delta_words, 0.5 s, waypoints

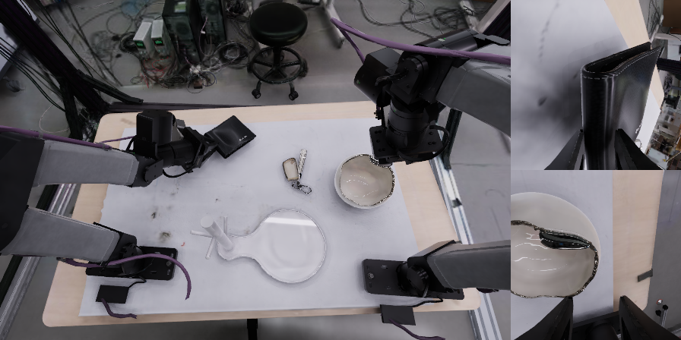R 276 451 234, 33 94 -3, 94 -33 -4, 32. L -133 570 348, 58 62 53, 44 -79 43, 19. Camera 616, -3 90 43, 100 3 0

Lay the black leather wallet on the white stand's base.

R open 1 L right 11 up 7 near 13 cw 6 close 7
